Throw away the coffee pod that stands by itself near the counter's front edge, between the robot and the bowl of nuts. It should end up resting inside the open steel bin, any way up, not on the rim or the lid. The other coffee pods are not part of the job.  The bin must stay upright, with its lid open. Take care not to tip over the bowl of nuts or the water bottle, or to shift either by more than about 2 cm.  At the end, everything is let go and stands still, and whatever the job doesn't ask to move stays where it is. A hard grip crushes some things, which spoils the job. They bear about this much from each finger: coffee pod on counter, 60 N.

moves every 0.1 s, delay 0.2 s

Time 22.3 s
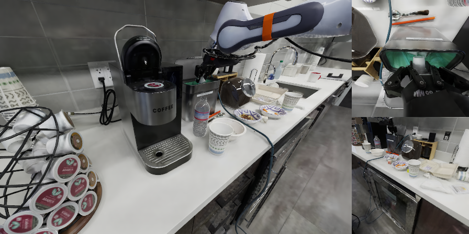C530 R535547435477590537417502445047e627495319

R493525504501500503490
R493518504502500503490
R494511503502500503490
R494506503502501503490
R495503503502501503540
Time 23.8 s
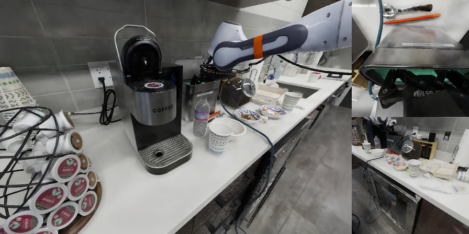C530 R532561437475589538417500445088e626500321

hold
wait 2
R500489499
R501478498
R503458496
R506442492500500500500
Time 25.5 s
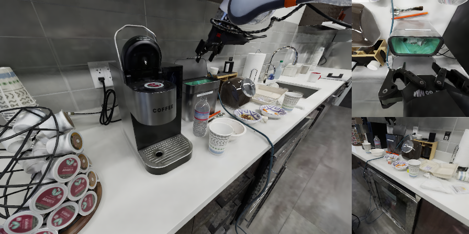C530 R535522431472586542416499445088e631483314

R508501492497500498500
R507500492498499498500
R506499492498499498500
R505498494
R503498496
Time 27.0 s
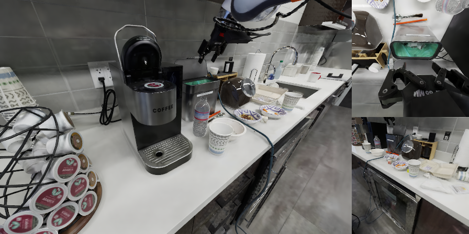C530 R538522428474588539417500444088e633480312

R499499502
R499499502
R499499502
R499499502
R499500502
R499501502
R500501502
R500501502
R499501502
R499501502
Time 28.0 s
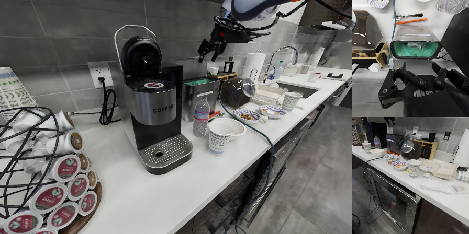C530 R538522428474588539417500444088e633480312

done
